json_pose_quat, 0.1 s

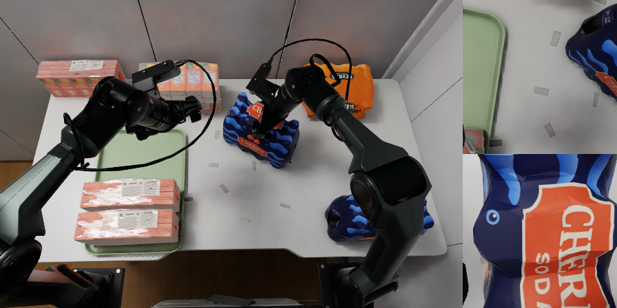R 413 -116 158, 15 24 -96, 85 -52 1, 100. L 348 107 259, 36 -21 -91, 20 -94 29, 100. Camera 2 -2 862, 40 -3 -92, -1 -100 2
{"right": {"position": [0.413, -0.116, 0.158], "rotation": [0.066, -0.863, -0.485, -0.126], "gripper": 0.100}, "left": {"position": [0.348, 0.107, 0.259], "rotation": [0.128, 0.969, 0.124, 0.168], "gripper": 0.100}}

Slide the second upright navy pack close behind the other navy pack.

{"right": {"position": [0.412, -0.115, 0.157], "rotation": [0.070, -0.864, -0.483, -0.125], "gripper": 0.096}, "left": {"rotation": [0.129, 0.969, 0.124, 0.168]}}
